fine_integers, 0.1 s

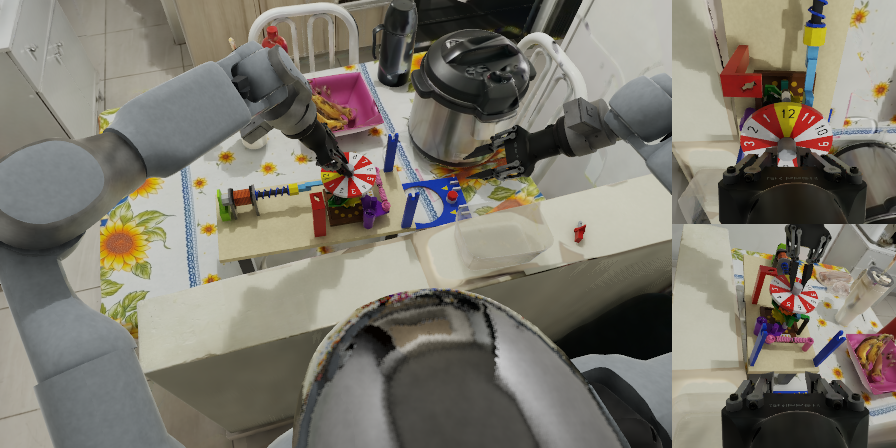R 473 -337 343, 37 61 -70, 93 -20 32, 37. L 559 -116 300, -1 -49 -87, 100 -4 1, 22. Camera 4 48 1019, 51 -13 -85, -25 -97 0
47283,-33742,34300,-19978,-18327,-10980,3747,55899,-11588,29981,19698,18975,-5079,2203

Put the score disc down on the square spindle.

47281,-33748,34287,-19973,-18332,-10985,3859,55879,-11627,29977,19714,18953,-5078,0
